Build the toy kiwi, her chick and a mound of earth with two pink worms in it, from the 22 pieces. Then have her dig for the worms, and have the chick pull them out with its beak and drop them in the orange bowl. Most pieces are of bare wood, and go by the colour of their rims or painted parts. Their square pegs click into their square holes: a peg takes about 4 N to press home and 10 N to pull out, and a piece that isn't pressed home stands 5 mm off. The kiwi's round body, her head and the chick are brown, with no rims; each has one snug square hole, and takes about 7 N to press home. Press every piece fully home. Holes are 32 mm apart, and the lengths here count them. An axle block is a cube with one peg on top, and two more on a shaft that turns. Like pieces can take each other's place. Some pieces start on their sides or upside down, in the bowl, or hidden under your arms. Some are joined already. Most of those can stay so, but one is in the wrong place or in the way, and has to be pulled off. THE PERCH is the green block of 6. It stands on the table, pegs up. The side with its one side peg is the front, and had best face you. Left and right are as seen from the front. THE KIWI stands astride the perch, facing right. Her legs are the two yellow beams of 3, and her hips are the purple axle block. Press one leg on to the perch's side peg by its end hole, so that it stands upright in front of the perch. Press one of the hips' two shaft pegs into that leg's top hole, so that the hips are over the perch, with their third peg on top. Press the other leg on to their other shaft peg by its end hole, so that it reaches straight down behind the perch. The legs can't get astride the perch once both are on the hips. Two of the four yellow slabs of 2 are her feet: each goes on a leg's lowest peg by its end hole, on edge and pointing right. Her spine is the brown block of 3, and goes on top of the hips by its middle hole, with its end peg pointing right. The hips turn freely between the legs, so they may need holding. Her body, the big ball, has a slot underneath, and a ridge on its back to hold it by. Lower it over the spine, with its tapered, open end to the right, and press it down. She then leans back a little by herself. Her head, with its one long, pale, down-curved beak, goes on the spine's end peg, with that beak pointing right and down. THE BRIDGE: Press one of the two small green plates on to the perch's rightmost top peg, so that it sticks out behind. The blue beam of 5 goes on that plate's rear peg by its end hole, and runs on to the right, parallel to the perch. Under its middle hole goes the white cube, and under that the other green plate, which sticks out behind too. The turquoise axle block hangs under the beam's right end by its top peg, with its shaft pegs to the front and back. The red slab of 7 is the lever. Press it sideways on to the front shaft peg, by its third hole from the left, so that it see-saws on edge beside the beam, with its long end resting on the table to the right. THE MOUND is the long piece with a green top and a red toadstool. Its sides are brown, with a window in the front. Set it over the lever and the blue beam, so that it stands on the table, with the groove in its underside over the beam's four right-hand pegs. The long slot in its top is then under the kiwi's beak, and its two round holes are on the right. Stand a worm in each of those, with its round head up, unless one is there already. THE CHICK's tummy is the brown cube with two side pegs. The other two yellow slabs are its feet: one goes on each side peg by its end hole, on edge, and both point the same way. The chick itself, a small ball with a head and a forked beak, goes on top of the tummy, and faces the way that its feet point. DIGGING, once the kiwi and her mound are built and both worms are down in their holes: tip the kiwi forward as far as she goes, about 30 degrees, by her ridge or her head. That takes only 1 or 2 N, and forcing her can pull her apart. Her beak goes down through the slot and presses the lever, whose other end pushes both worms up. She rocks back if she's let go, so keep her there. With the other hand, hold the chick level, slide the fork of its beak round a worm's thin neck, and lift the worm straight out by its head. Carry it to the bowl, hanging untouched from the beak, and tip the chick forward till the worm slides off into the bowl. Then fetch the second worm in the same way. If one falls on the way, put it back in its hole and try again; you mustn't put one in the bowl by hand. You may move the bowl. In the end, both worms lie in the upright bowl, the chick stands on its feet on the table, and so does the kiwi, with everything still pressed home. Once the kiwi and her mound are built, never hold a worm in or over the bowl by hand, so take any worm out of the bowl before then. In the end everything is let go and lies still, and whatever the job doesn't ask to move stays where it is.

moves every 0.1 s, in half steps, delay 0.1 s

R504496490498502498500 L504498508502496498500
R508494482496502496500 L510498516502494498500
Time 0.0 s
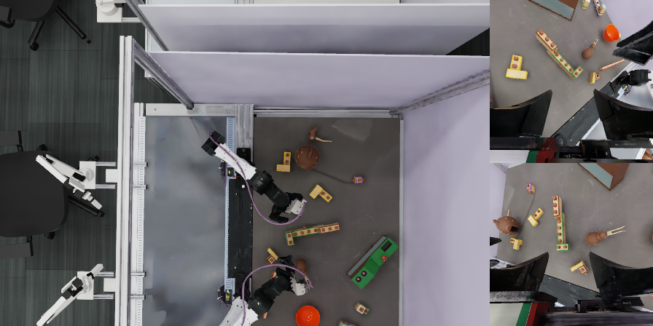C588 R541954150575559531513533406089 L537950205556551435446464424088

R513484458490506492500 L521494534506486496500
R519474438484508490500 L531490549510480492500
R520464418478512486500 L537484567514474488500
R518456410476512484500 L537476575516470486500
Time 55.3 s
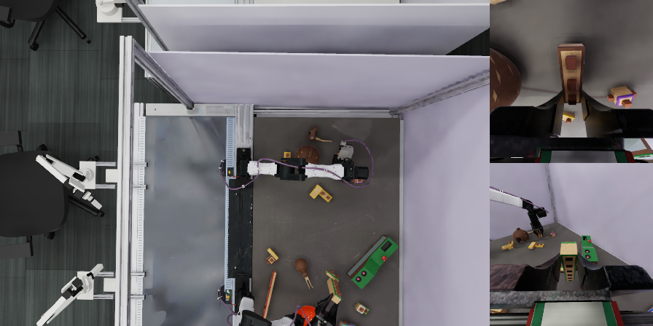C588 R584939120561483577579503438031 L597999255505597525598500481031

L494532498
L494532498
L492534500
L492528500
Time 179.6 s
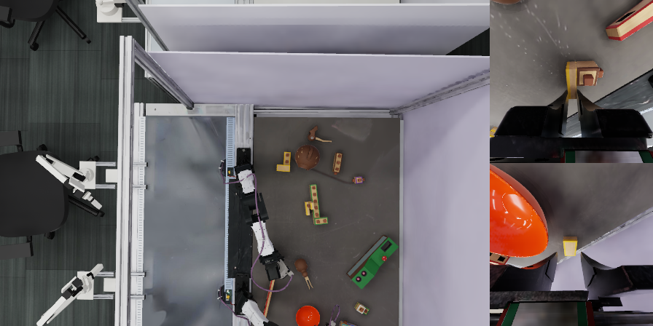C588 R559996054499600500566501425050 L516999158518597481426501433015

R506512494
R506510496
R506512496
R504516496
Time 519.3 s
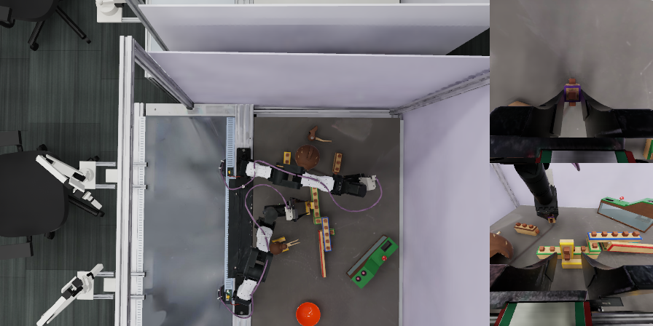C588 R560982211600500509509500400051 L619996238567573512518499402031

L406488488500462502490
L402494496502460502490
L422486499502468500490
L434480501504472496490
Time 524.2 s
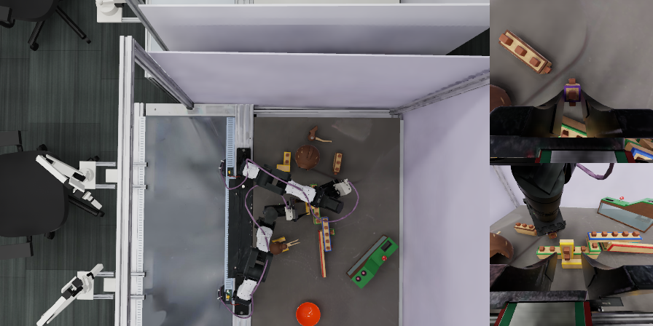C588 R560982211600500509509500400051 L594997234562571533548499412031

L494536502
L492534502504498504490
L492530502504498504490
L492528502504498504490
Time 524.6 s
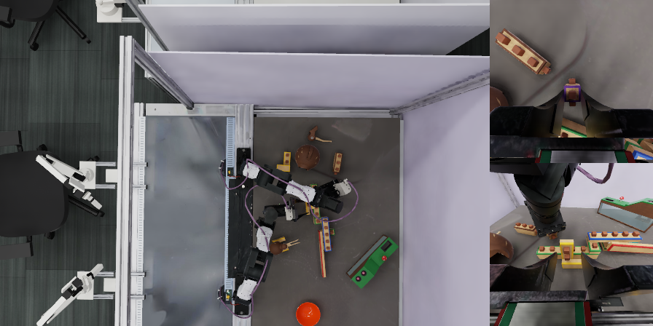C588 R560982211600500509509500400051 L594998234563571533548498412031

L492526502504498504490
L492526502504498504490
L492526502506498504490
L492526502506498504490
L492526502504498504490
L492526502504498504490
L492526502504498504490
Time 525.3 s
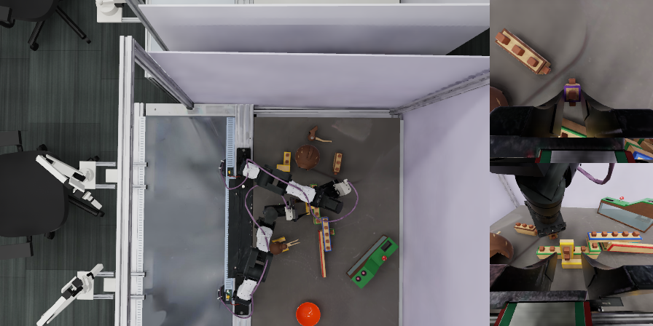C588 R560982211600500509509500400051 L594999234563571533548498412031

L492526502504498504490
L492526502504498504490
L492526502504498504490
L492524502504498504490
L494516502
L494516502
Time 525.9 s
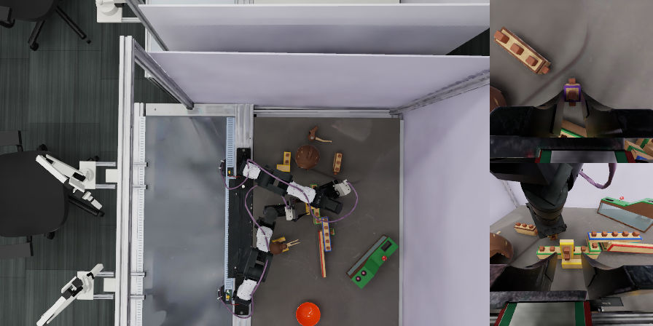C588 R560982211600500509509500400051 L594999234563570535549499413031

L500500500500500500490
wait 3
L500500500500500500537
L500500500500500500537
L500500500500500500535
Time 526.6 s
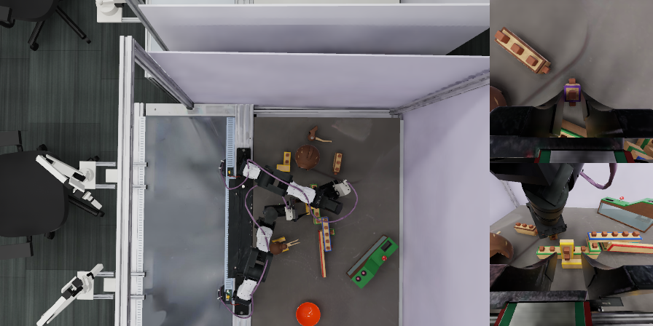C588 R560982211600500509509500400051 L594999234563570535549500413063

hold
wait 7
L496496498
L492492496
L484482490
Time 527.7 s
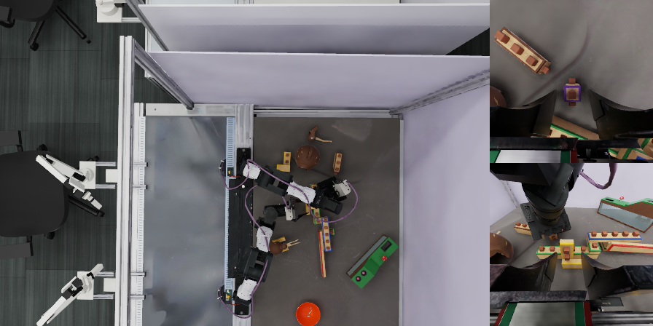C588 R560982211600500509509500400051 L594999233563570535549499413067

L476472486
L474464485498500508500
L478454486496502512500
L496452492492502520500
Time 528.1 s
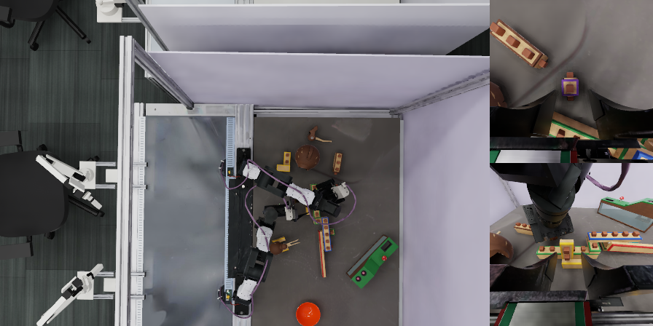C588 R560982211600500509509500400051 L591999231561571535549502413067

L518448488487502526500
L528462489481504534500
L524492500481504548500
L504520516481504560500
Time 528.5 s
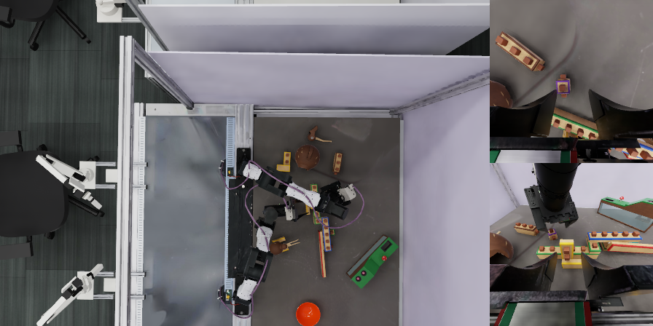C588 R560982211600500509509500400051 L597992228556577531548501412067

L490524518479506564500
L480512516473508563500
L474500514471508559500
L468498515467506559500
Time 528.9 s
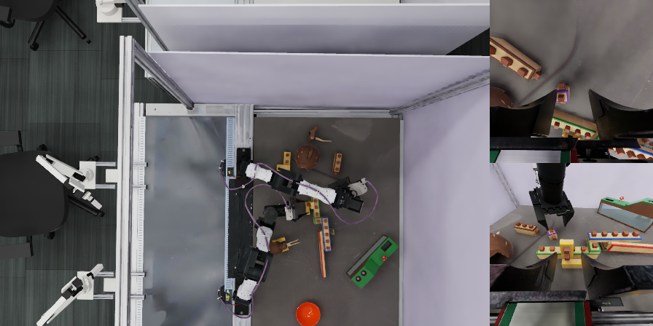C588 R560982211600500509509500400051 L601995230536590524549504413067

L462496515467504559500
L460494509473504547500
L454490507473504543500
L450486505473504541500
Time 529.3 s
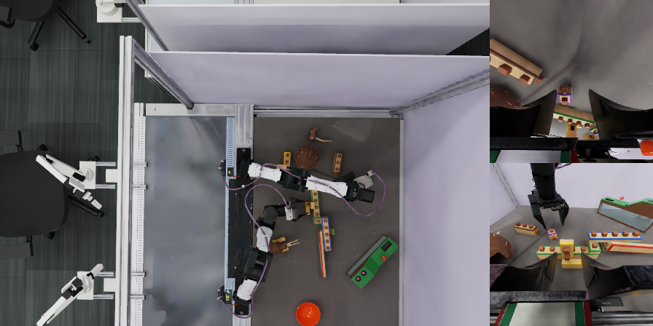C588 R560982211600500509509500400051 L602996233517598514549503413067

L462480503475502532500
L470482505477502526500
L466484505482502522500
L472484501486504516500
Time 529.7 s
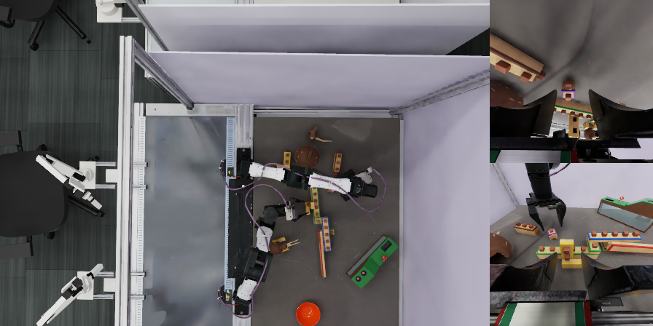C588 R560982211600500509509500400051 L599996234506600506550502413067

L478484498490504512500
L484486498490504508500
L488486498490502508500
L488486498490502506500
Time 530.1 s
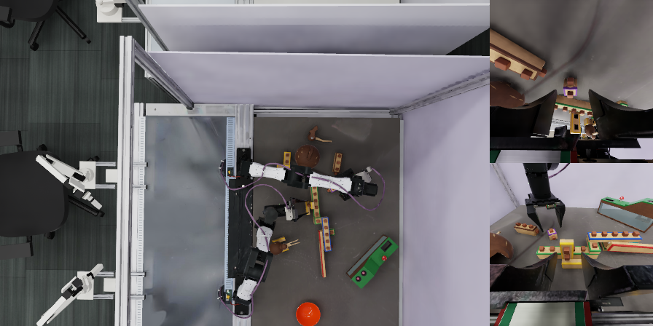C588 R560982211600500509509500400051 L598995234503600504549502413067

L488488500492502506500
L488488500492502506500
L488488500492502506500
L488488500492502506500
L488488500492502506500
L488488500492502506500
L490488502492502506500
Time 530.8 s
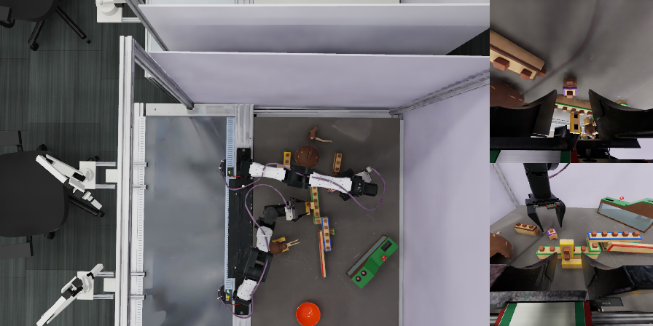C588 R560982211600500509509500400051 L598995234502600503549502413067

L492488502494502504500
L496492502
L496498500
hold
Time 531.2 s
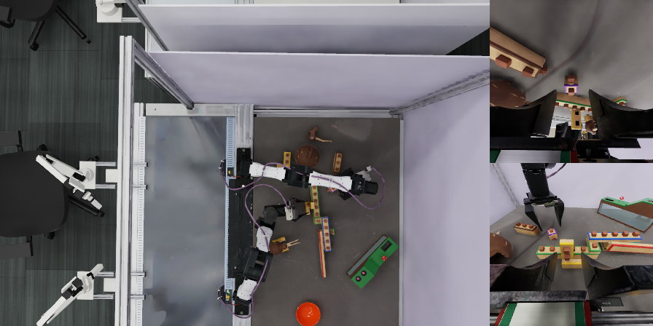C588 R560982211600500509509500400051 L597994234501600501549501413067

hold
hold
L496500502500500500482
L494500502500500500482
L492502502500500500487
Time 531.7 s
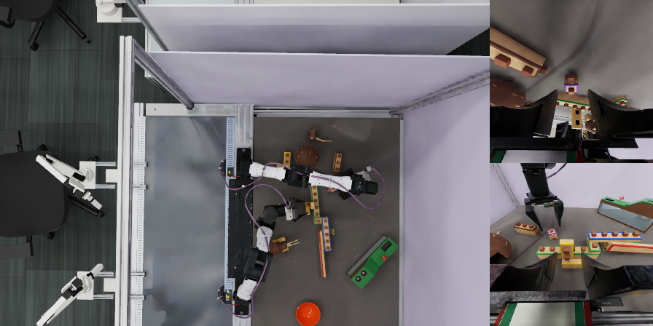C588 R560982211600500509509500400051 L597994234500600501548500413056

L486502504
L490500504
L496492502
L504486502500500492500
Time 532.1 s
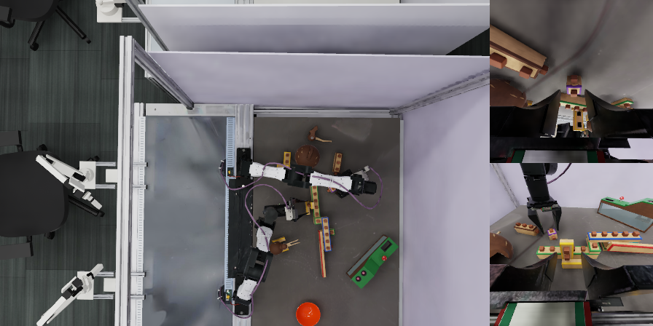C588 R560982211600500509509500400051 L594996234496600501548503412049

L504488502500500492500
L504492502500500494500
L504496502500500494500
L504498502500500492500
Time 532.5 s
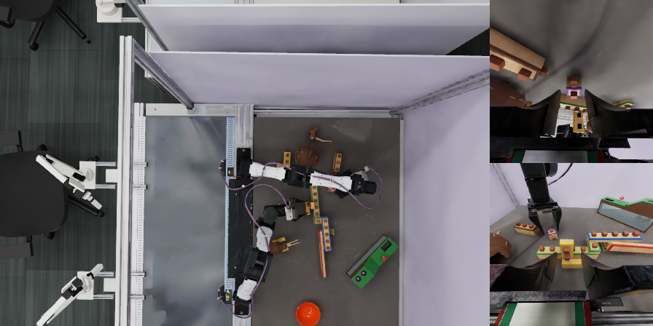C588 R560982211600500509509500400051 L594997234496600501548503412049

L504504502500500494500
L502502502500500494500
L506496500498500492500
L506500500498500492500
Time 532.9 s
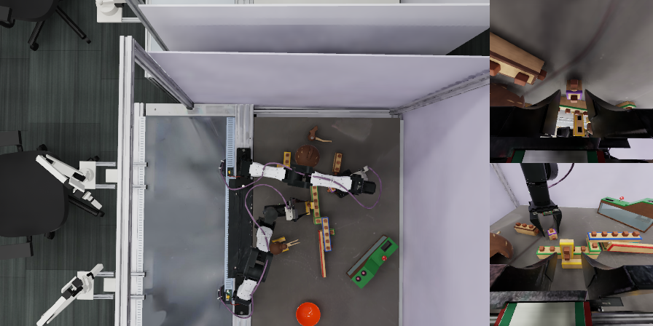C588 R560982211600500509509500400051 L594999235496600501548503412049

L504502502500500494500
L506502502500500492500
L506504502500500492500
L502508502500500494500
